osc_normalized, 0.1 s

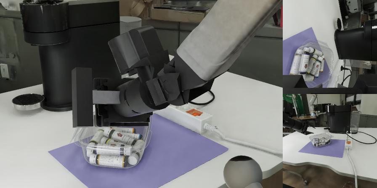R 490 23 141, 87 -11 -47, 43 -27 86, 34. Camera -28 394 421, 74 -57 -37, -61 -79 0

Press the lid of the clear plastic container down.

[-0.062, -0.019, 0.051, 0.099, -0.012, -0.046, -0.49]
